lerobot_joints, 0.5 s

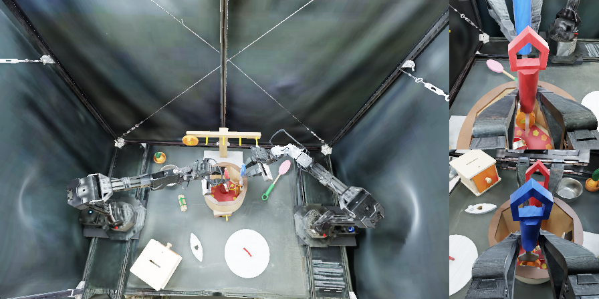R joints -48 -12 20 63 65 -84, 153 -92 309, -28 82 -49, 95 31 -3, 17. L joints 23 -3 27 -112 17 118, 146 -28 269, 9 -95 -29, -100 -10 0, 16. Camera -204 -17 1252, 44 0 -90, 3 -100 1
{"right_j1.pos": -48.2, "right_j2.pos": -11.7, "right_j3.pos": 20.2, "right_j4.pos": 62.6, "right_j5.pos": 65.4, "right_j6.pos": -84.1, "right_grip.pos": 28, "left_j1.pos": 23.1, "left_j2.pos": -3.3, "left_j3.pos": 26.8, "left_j4.pos": -111.7, "left_j5.pos": 16.6, "left_j6.pos": 117.6, "left_grip.pos": 27}

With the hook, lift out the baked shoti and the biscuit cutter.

{"right_j1.pos": -48.2, "right_j2.pos": -11.7, "right_j3.pos": 20.2, "right_j4.pos": 62.6, "right_j5.pos": 65.4, "right_j6.pos": -84.1, "right_grip.pos": 0, "left_j1.pos": 22.3, "left_j2.pos": -0.7, "left_j3.pos": 23.1, "left_j4.pos": -109.6, "left_j5.pos": 15.5, "left_j6.pos": 115.1, "left_grip.pos": 0}
